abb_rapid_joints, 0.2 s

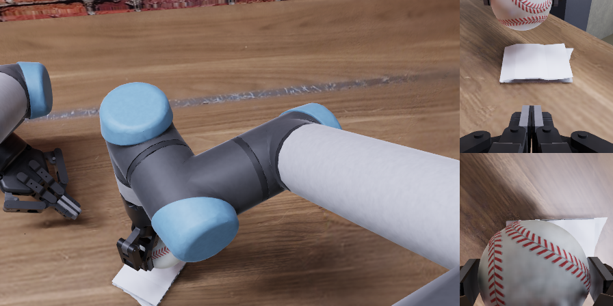R joints -159 -74 113 -128 -90 151, 431 64 91, -1 -1 -100, -77 64 0, 71. L joints -181 -47 84 -76 -134 150, 529 202 59, -57 -68 -45, -77 64 1, 1. Camera 9 32 888, 57 -9 -81, -16 -99 0
T_ROB_R: MoveAbsJ [-158.5,-74.5,113.4,-128.3,-90.2,151.0], vmax, fine, tool0;
T_ROB_R: g_MoveTo 71.0;
T_ROB_L: MoveAbsJ [-181.2,-46.6,83.8,-76.3,-133.8,150.3], vmax, fine, tool0;
T_ROB_L: g_MoveTo 1.2;

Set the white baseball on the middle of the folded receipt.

T_ROB_R: MoveAbsJ [-155.9,-72.1,112.4,-130.0,-90.1,153.6], vmax, fine, tool0;
T_ROB_R: g_MoveTo 57.9;
T_ROB_L: g_MoveTo 0.0;
